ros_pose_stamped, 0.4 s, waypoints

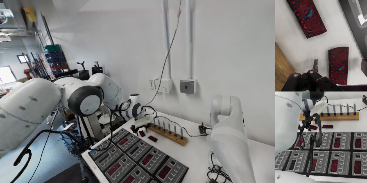R 661 235 14, 1 0 -100, -96 29 -1, 76. Camera 290 -402 644, 50 80 -34, 81 -57 -16
pose: {position: {x: 0.6612, y: 0.2346, z: 0.0137}, orientation: {x: -0.595, y: 0.803, z: -0.004, w: 0.004}}
gripper: {position: 0.0758}

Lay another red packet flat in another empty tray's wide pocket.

pose: {position: {x: 0.6643, y: 0.2426, z: 0.0143}, orientation: {x: -0.606, y: 0.796, z: 0.000, w: 0.003}}
gripper: {position: 0.0759}
